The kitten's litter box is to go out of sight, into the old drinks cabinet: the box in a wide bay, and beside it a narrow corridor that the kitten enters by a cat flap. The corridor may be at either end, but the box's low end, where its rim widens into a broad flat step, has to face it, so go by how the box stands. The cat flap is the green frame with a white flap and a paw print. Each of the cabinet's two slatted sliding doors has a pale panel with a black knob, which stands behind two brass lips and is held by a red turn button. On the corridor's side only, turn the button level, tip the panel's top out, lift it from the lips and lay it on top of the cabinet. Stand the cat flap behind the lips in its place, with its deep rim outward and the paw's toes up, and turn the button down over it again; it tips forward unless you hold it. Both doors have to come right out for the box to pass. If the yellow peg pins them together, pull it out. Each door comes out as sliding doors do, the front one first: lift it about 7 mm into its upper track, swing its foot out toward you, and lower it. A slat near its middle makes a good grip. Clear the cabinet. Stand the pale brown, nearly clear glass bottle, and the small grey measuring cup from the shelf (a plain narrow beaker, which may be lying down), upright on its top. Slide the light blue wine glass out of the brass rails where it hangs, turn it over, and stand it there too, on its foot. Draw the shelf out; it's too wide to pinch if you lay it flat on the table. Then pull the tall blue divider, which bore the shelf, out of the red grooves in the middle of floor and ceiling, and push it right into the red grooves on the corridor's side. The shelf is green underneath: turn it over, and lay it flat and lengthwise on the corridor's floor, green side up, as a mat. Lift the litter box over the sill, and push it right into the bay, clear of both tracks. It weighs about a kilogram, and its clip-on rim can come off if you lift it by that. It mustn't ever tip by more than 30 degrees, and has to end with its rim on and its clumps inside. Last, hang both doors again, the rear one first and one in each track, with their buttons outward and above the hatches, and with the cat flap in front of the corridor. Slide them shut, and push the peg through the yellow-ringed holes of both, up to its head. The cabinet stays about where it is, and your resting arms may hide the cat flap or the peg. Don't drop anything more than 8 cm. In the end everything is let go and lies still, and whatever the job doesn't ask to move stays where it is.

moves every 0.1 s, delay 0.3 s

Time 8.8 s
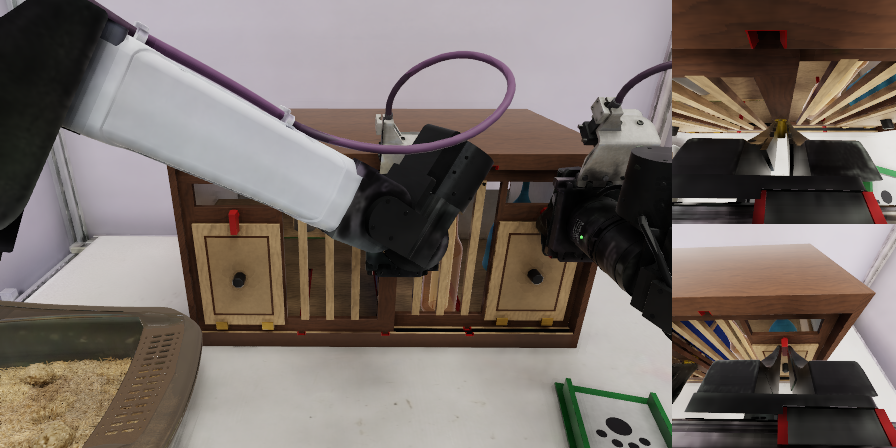C524 R571558385498498600600498502010 L521571381499535594600502500014

R501502499498500530500 L497500485
R500502499498499544500 L496501478500498500490
R500503499498499551500 L495501472
R499503498498499555500 L494501465499498502490
R499503498498499556500 L494502461499499503490
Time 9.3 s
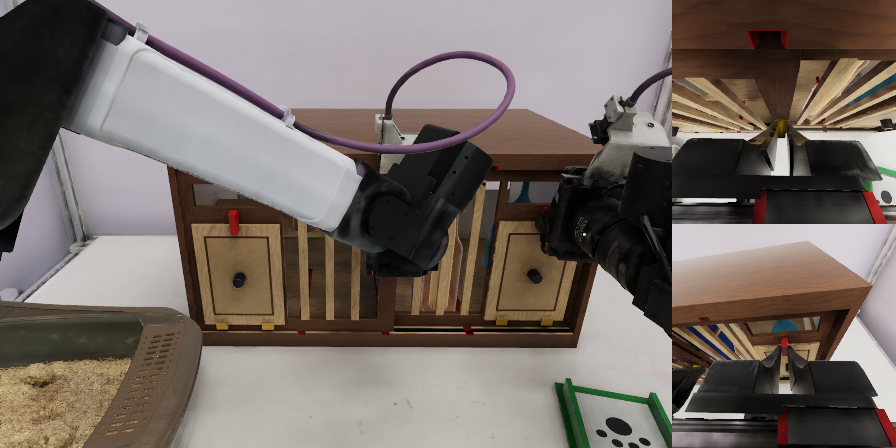C524 R571558385498498600599511502010 L521571381499535594600501501014

R499502499498499557500 L491494458498503504490
R499502499498499558500 L488485456498506504490
R499502499498499554500 L481467469499509503490
R499502499498499549500 L479453482500511501490
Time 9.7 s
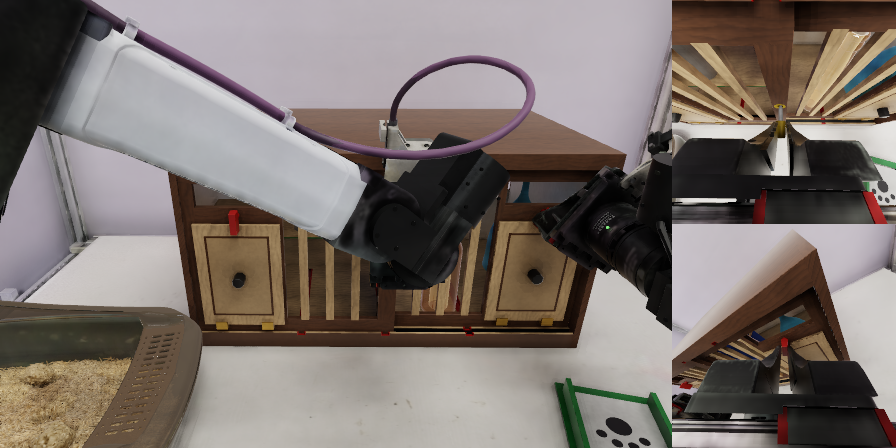C524 R571558385499498600582557502010 L522572374499536593600502500014

R500502499498499543500 L480454492500512502490
R500502499498499541500 L478459496499513503490
R500502499498499540500 L475466498498513506490
R500502500499500538500 L476471497497513506490
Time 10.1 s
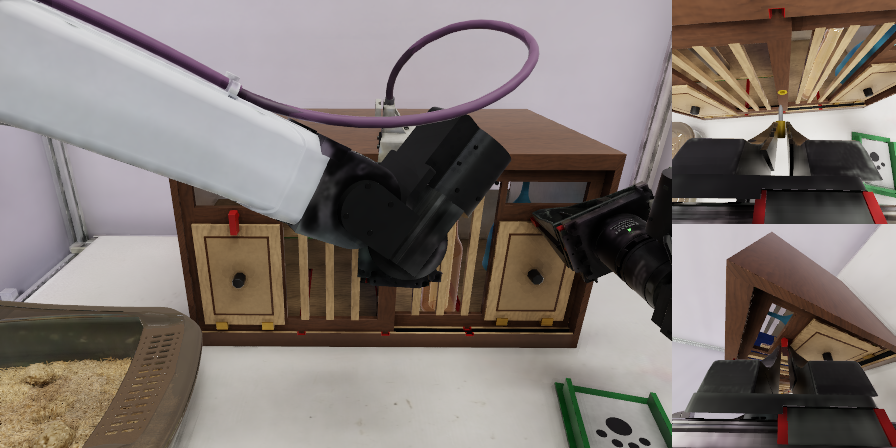C524 R571559385500499600544590501010 L519563366507536593600503492014

R501502500499500527500 L477468496497513506490
R501502499499500517500 L478464495497514505490
R501503499499500508500 L481462495497514503490
R500503499499500504526 L484454498499513501490
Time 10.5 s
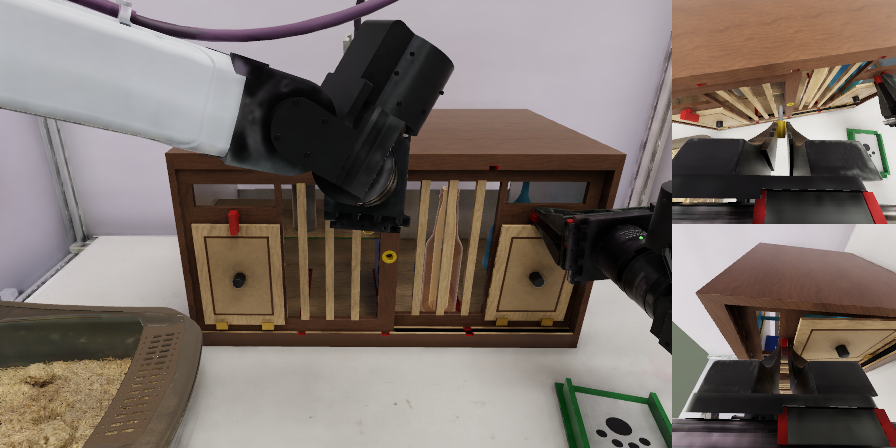C524 R571560385500499600509600501010 L512550367515536592598504482014

R500503499499500502526 L485451500500513499490
R500504499499500501520 L486450501501513498490
R500514500495500501500 L490464499501511499490
R500514500494500501500 L497473509501508499490
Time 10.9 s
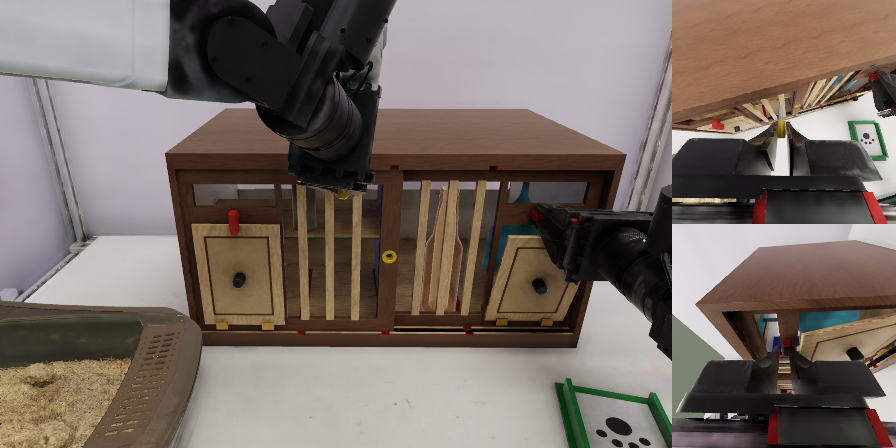C524 R571558385500497600500600503023 L506540369523539589596505473014

R500514500494500501500 L505479519502506499490
R500514500495500501500 L509480532502504498490
R500514500495500501500 L509488527502503499490
R500514500495500501500 L512497528
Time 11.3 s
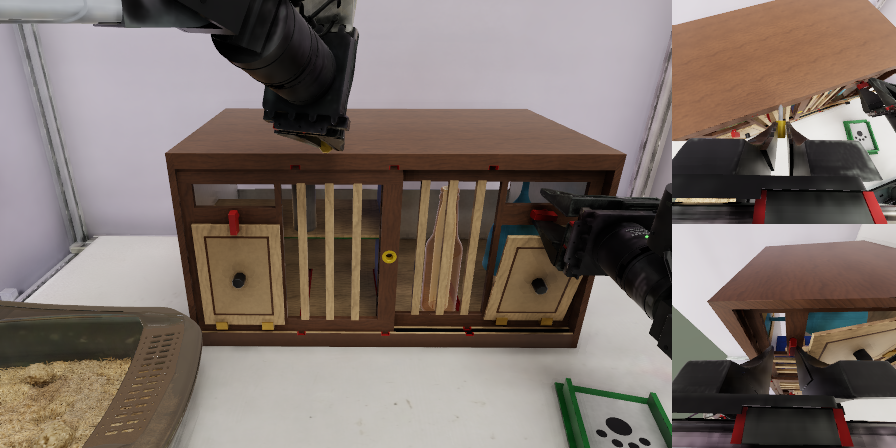C524 R571557385500495600500600505033 L503529372529538588594504467014

R500513500495500501500 L514499530500503499490
R500513500495500501500 L516495534501502498490
R501517492493500500500 L514495534502501498490
R501520485492500499500 L513496528502501498490
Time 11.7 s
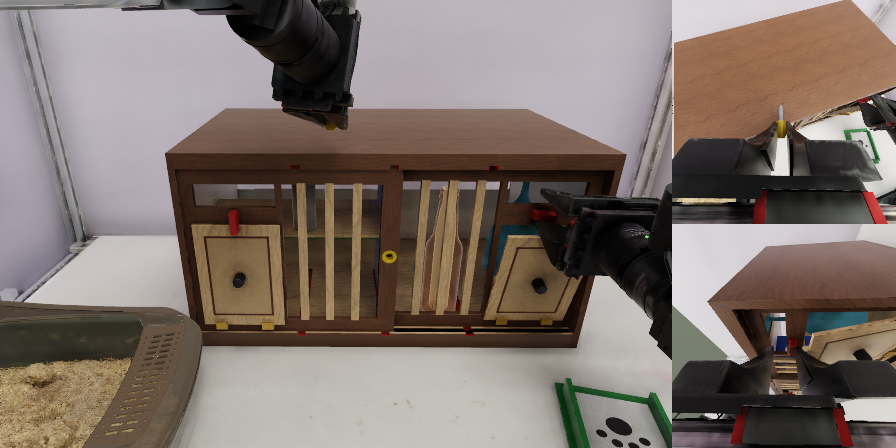C524 R571557385500495600500600505033 L504526382530537588594504467014

R501521473492500498500 L511499516503501498490
R500520466492500495500 L508501509504501497490
R501517470494500493500 L505507503503502498490
R500513476495500491500 L504511502503502498490
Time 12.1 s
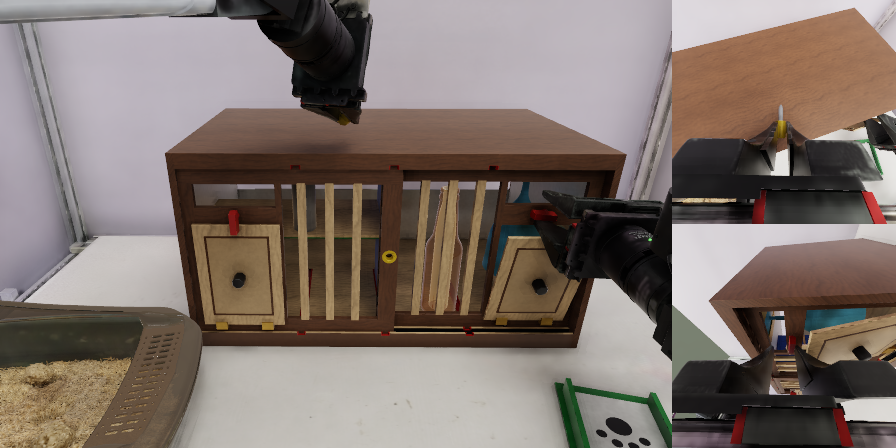C524 R571557382500495600498600505033 L508527393529537588595503468014

R499508487497500488500 L502515499
R498491495504500486500 L501514498502501498490
R497477499509499478500 L501504498503501498490
R497475501511499471500 L500500497
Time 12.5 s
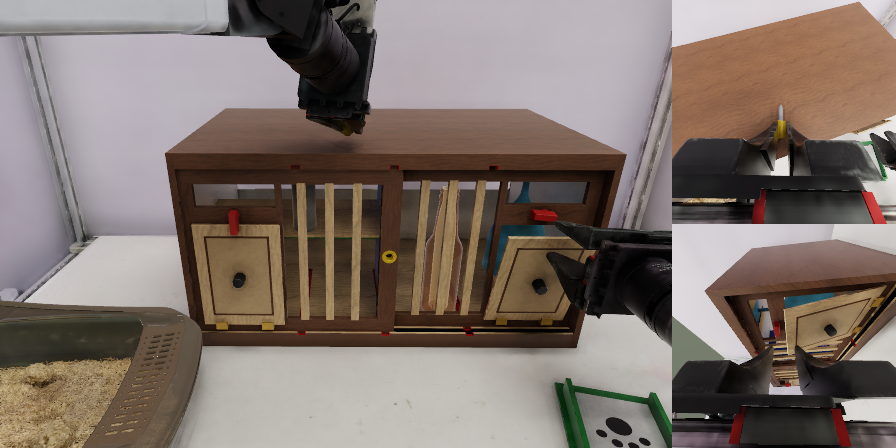C524 R572565373500506600498600494034 L508532394528538588595503468014

R498472501511499461500 L500501497
R499469503513499453500 L501500497
R500468505513499445500 L501501497501502499520
R501465506514498439500 L500501496501501499520
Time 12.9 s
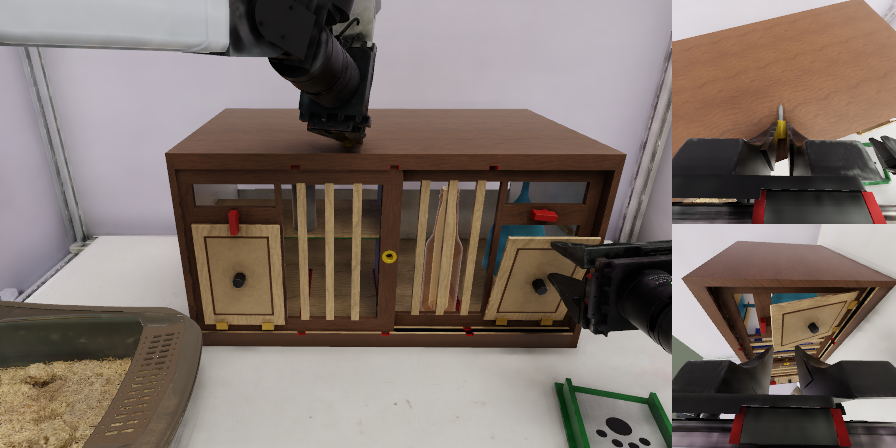C524 R572569371500510599514599490034 L509534394529536589595503468014

R502466507513499439500 L500500496500501500519
R503466506513499441500 L501501497
R504466506513500448500 L502501498
R505466507513501454500 L501501498
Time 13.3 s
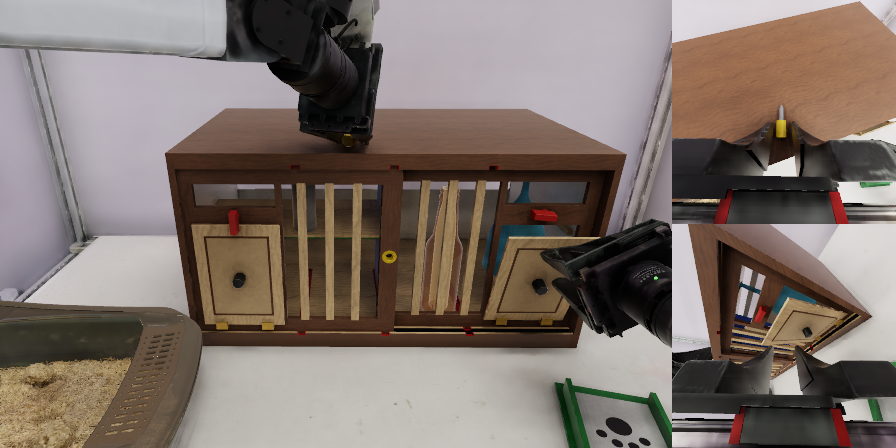C524 R571569370498510599556583493034 L508534394529535589595502468033

R506465507513501463500 L501501498
R506464507513501470500 L501500498
R506469505511501476500 L501501498
R505475503508500479500 L501500498
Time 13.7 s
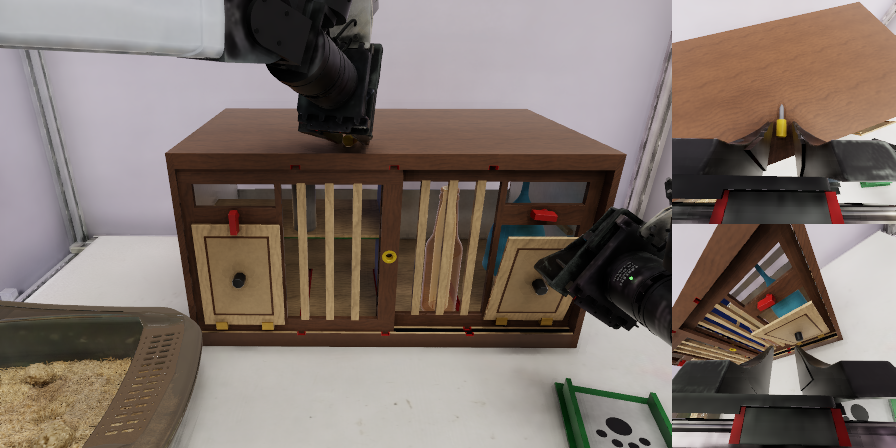C524 R571569370497511599587550497034 L508534394529535589595502468034

R504482499506499479500 L501500498
R503488496503499477500 L501500498
R502492495503498477500 L501500498
R501495494502498477500
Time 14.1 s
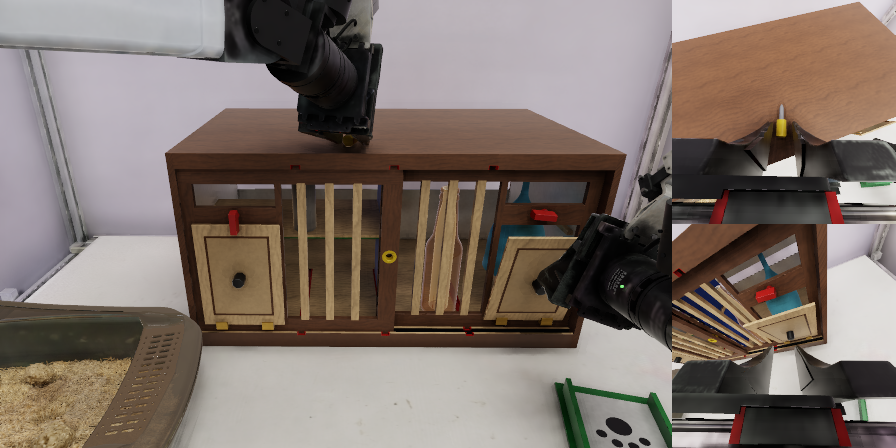C524 R572571369498514599595530498034 L508534394529535589595502468034

R503492497504499482500
R503491502504499485500
R502489507506499487500
R500488510506499488500
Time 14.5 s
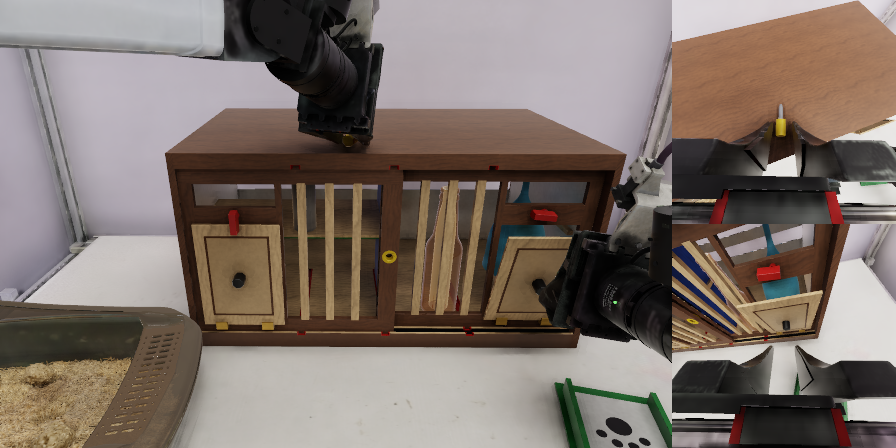C524 R571576367497521598599513500034 L509534394530535589594502467034

R499485513507499491500
R499476516510500494500
R499470519513500497500
R499466522514500498500
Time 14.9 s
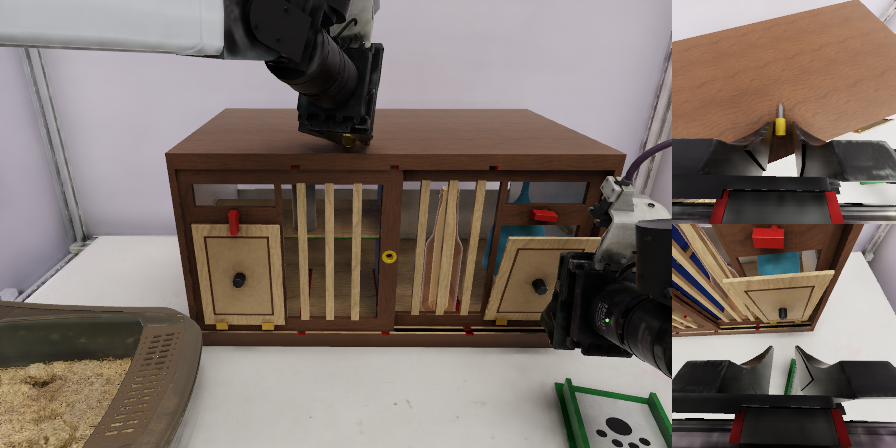C524 R572582365498529596600502502034 L509534394530535589594502467034

R499463524515500499500
R498460523516500499500
R498457522517500500500
R497454521517500500500
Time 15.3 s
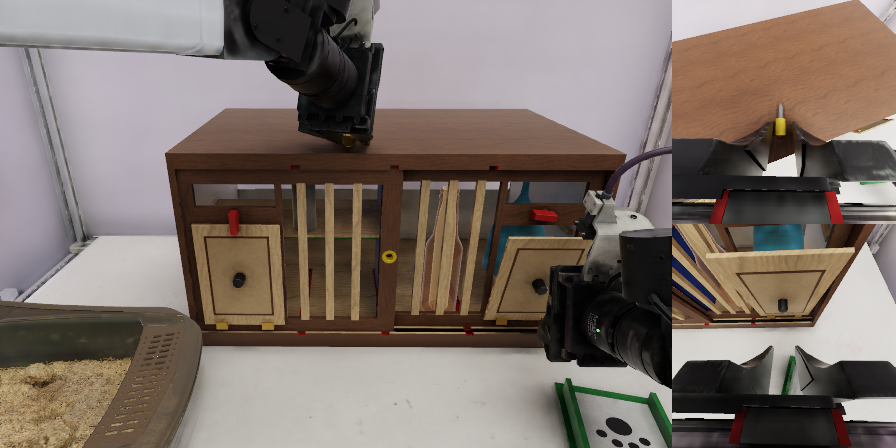C524 R572587366498534594600499503034 L509534394530535589594502467034

R497454520517500500500
R498456519516500500500
R498456519516500500500
R498460517515500500500
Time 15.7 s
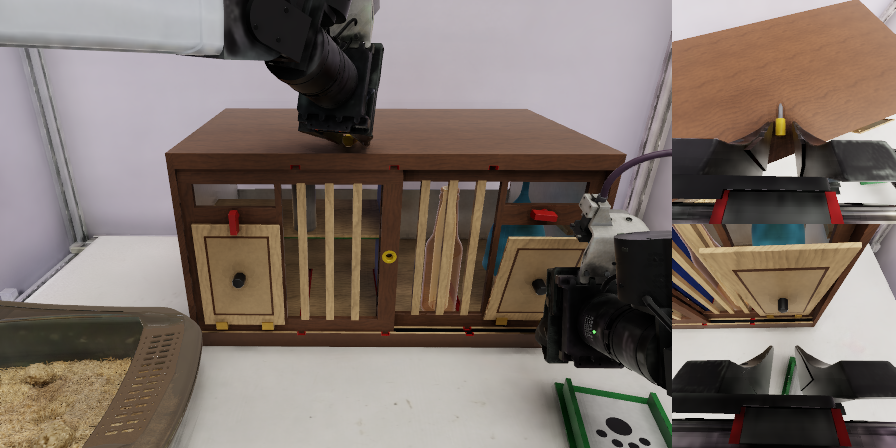C524 R572587367498534594600498502034 L509534394530535589594502467034

R500469512512500500500
R501480506508501500500
R502489503505501500500
R501496501
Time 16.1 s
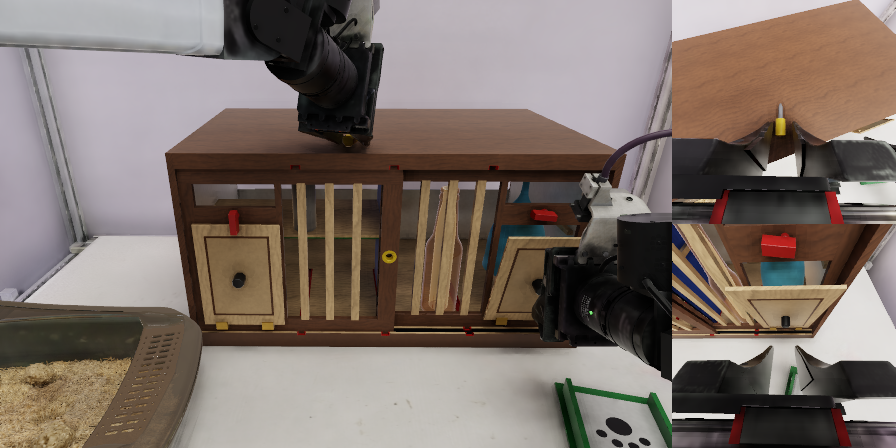C524 R571580370497526597600498503034 L509534394530535589594502467034

hold
R500503499
R500505499
R500505498
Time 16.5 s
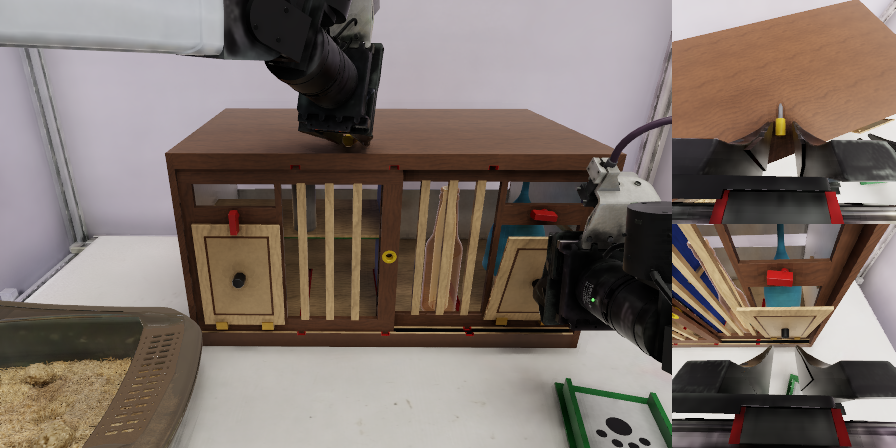C524 R571575372498519598600497502034 L509534394530535589594502467034

R500505498
R500505499
R500505499
R500505499
R500504499
R500504499
R500503499
R500503499
R500503499
R500503499
R498501507500499501500 L495497491
R497499516502499501500 L491493482499499501500
R497499521 L488484470
R495491524505498502500 L487476462502499499500
R494482524507498503500 L488471463504499497500
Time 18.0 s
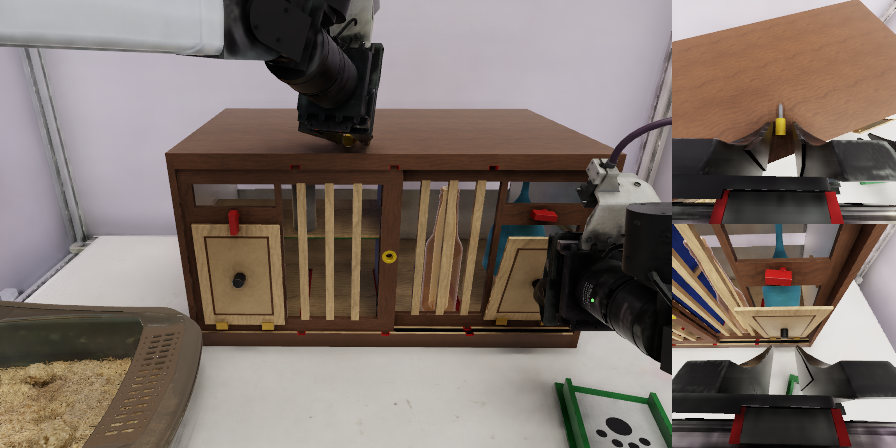C524 R572577372499521598600497502034 L508534393530536588594503467034

R494479525508498503500 L492476462507500494500
R494482525507498502500 L497485462509501493500
R495486523506498502500 L502495464509502493500
R496489521505498501500 L509496465510504491500
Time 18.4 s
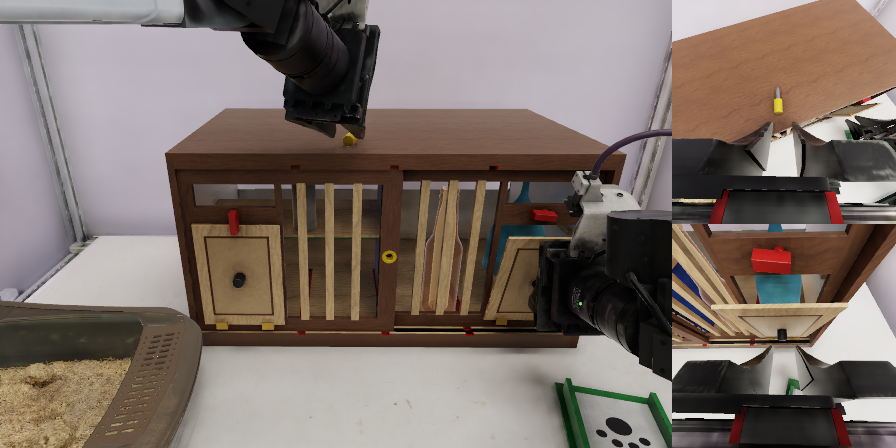C524 R572581377499524597600497501034 L506528382532537587593504464034

R496489520505499501500 L511492467512504489500
R496488520505499501500 L511491468512504488500
R496487516505499501500 L513494468513506487496
R497485512505499501500 L514496469513508486500
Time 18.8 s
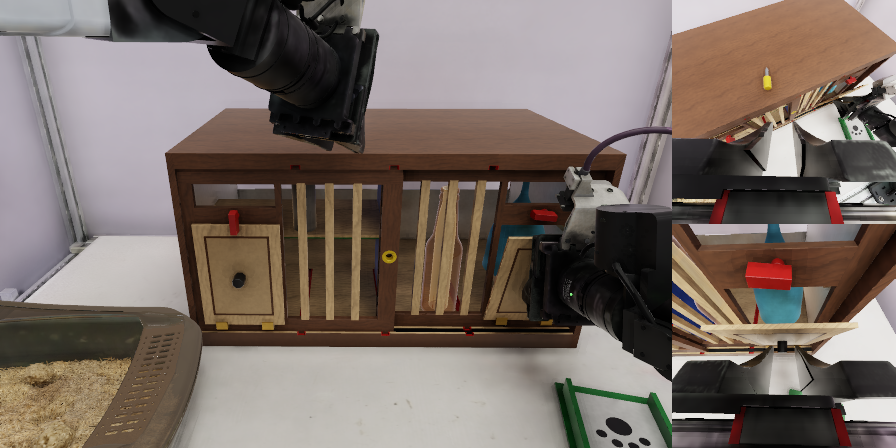C524 R572582381499524597600497501034 L506530368538534586591505458034

R496484509505499501500 L514499472513508486500
R496484508505499501466 L514506477512509486490
R496484508505499501466 L515509481513510485491
R496485507505499501478 L514512484512510486493
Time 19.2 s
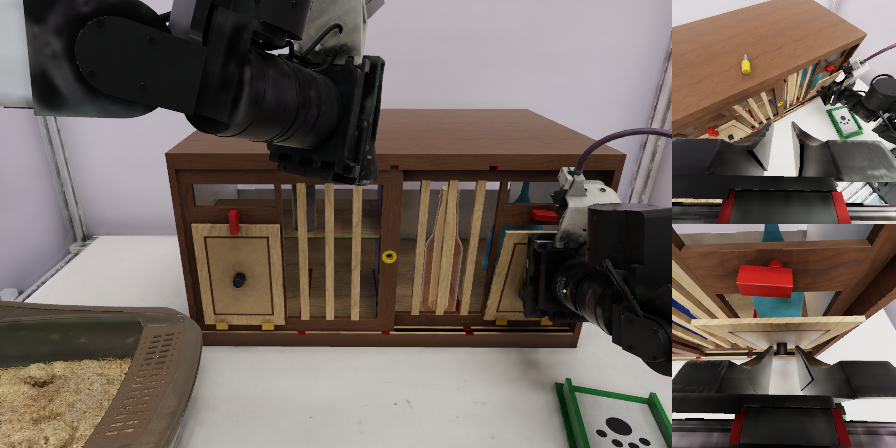C524 R572583384500525597600497501034 L509535355549527583586503449030

R497486507505499501487 L515515483511511487490
R497487507505499501487 L516513481511512487490
R497487506505499501487 L515515481510513487493
R497487506505499501490 L512504486509510487500
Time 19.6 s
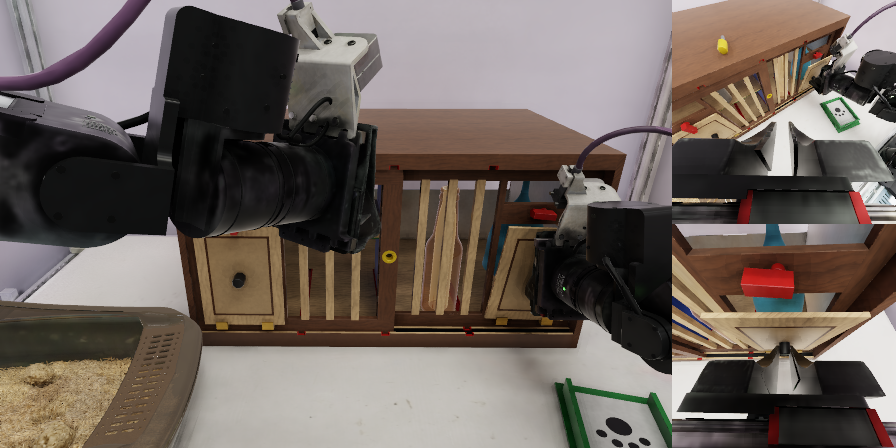C524 R572583384499524597600497501014 L511545348557520580581503442020

R498487506505499501490 L512504486508509488495
R498487506505499501490 L512508485508510488495
R499489505504500501490 L512521482507511491500
R499481503512500501490 L509530483505510494496
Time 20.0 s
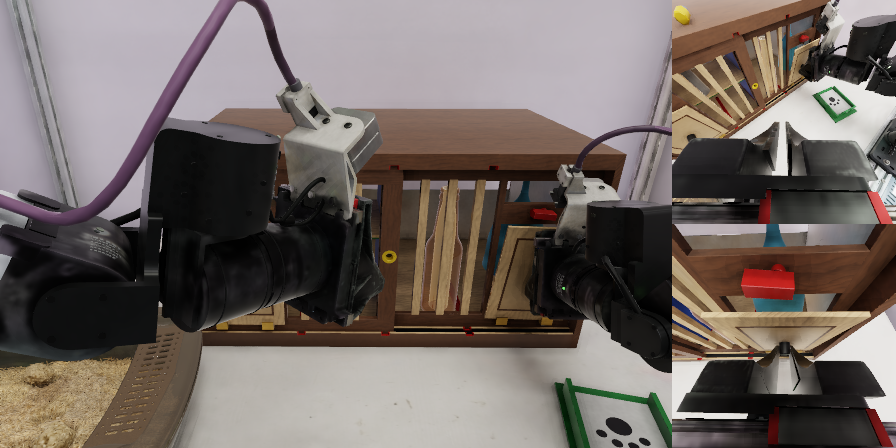C524 R572582385499524597600497502014 L513556343565515574575503434010

R499473502520500502490 L509527485505509495500
R500471495527500503490 L508508490505506493500
R500469490532501503490 L506494494505504492500
R501482488525501501490 L505485497505503491500
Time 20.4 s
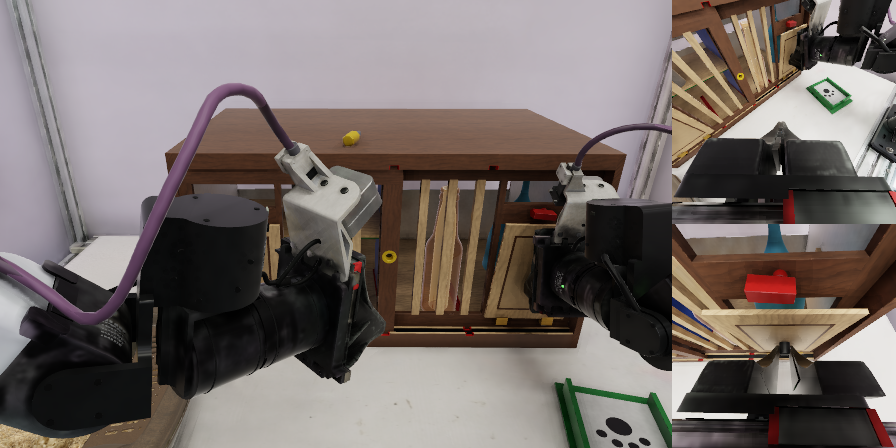C524 R572582385499523597600498502014 L514567338571514569569504428000

R500495487515500499490 L504485498504502492500
R500494490510500499490 L503488498503502493500
R500493492507500500490 L502491498503502494500
R500493493505500500490 L501492498503502495500
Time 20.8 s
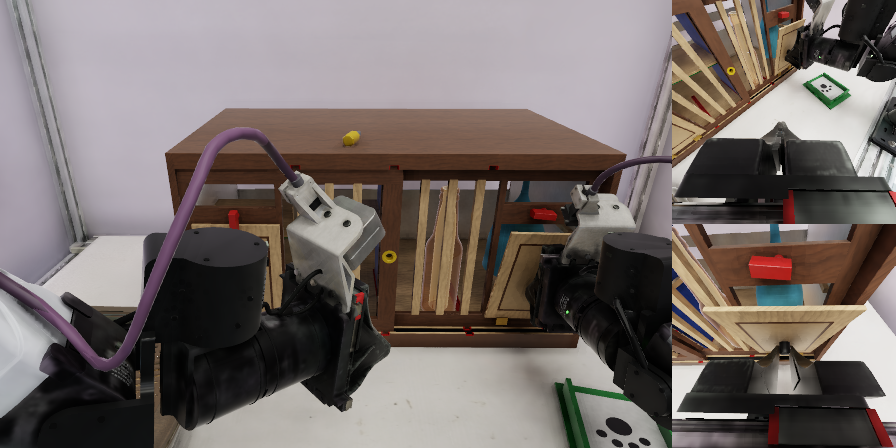C524 R572582383499507600600498502014 L515570337573512567567504426000

R500493494505500500490 L501493499502501496500
R501494494501500499490 L502493500502500497500
R502495494498501498490 L502495500
R503498483492501496490 L501497500
